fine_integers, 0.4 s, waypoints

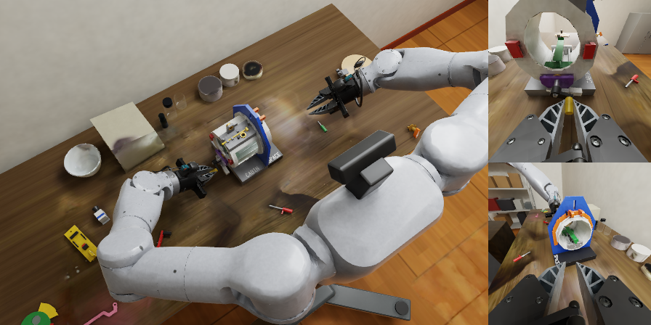R 363 -230 174, 26 85 -46, 95 -30 0, 16. L 399 116 69, 3 -83 -55, -100 -4 0, 12. Camera -34 286 1134, 35 -23 -91, -56 -83 0
36302,-22951,17380,-18183,-13386,-11086,1608,39865,11638,6925,16588,-15997,8924,1198

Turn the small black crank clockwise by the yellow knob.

36338,-22932,17375,-18178,-13414,-11110,1655,40544,11721,5978,16629,-15973,8971,926
